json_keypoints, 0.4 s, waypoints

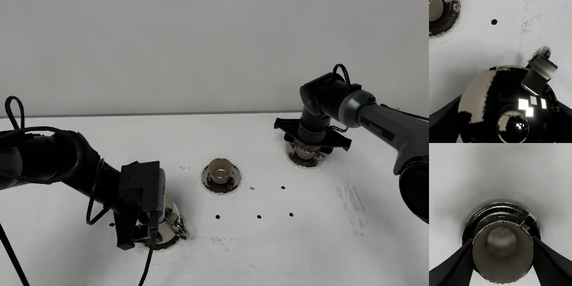R 536 -227 34, 29 -16 -94, -47 -88 0, 55. L 347 116 54, 4 -43 -90, -100 -8 0, 82. Camera 86 -3 538, 68 0 -73, -2 -100 -2
{"right": {"points": [501.0, -207.9, 147.6, 553.7, -194.2, 34.3, 518.1, -260.4, 34.7]}, "left": {"points": [342.3, 167.6, 161.8, 295.9, 111.9, 53.5, 397.7, 119.7, 53.9]}}

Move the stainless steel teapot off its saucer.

{"right": {"points": [490.5, -206.9, 198.5, 540.1, -191.6, 86.4, 514.2, -243.5, 83.0]}, "left": {"points": [342.2, 167.8, 185.2, 304.8, 112.8, 76.9, 388.5, 119.2, 77.3]}}
